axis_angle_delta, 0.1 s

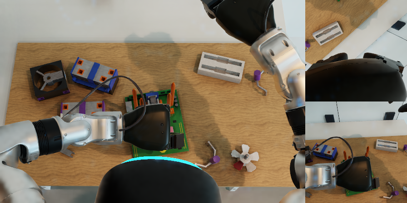R 424 -88 251, 39 25 -89, 46 79 42, 26, tips -30 67 135, -29 100 127, -56 40 57. L 242 8 88, 28 -21 -94, -15 -97 18, 5, tips -2 77 128, 2 89 130, 43 42 57. Camera 0 0 859, 38 4 -92, 9 -100 -1

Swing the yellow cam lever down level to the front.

right position: 0.0 0.0 0.0; rotation: 0.34 0.50 0.79 0.1; gripper: 3.3; thumb: 0.0 0.1 0.0; index: 0.0 -0.1 0.0
left position: -0.8 -0.2 -0.6; rotation: -0.28 -0.85 -0.44 0.1; gripper: 0.2; thumb: 0.0 0.0 0.0
